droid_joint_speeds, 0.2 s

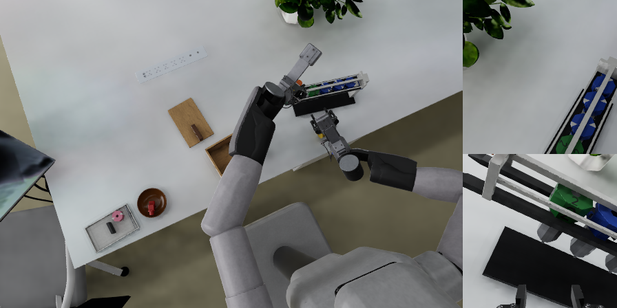R joints 24 58 -65 -106 58 14 -53, 494 -287 75, 86 -18 -48, 1 -93 37, 43. L joints -81 -6 87 -41 -64 37 -25, 588 -210 217, 28 -65 -71, -92 -40 0, 23. Camera 283 172 1120, 20 -9 -98, -41 -91 0

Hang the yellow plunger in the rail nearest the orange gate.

[0.25, 0.16, -0.02, -0.16, 0.20, 0.82, 0.24, 0.37, 0.00, 0.00, 0.00, 0.00, 0.00, 0.00, 0.00, 0.88]
